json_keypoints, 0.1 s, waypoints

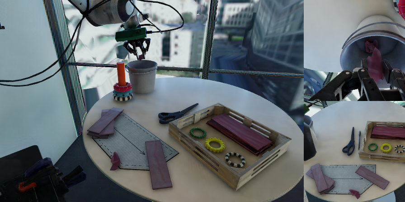R 749 350 207, 33 9 -94, -66 73 -16, 28. Camera 202 -431 463, 54 69 -47, 78 -62 -1
{"arm": {"points": [709.9, 338.9, 320.2, 765.1, 332.0, 211.2, 733.0, 367.5, 203.4]}}

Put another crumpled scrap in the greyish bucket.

{"arm": {"points": [758.9, 376.9, 302.3, 810.3, 384.0, 193.7, 795.4, 396.7, 189.3]}}
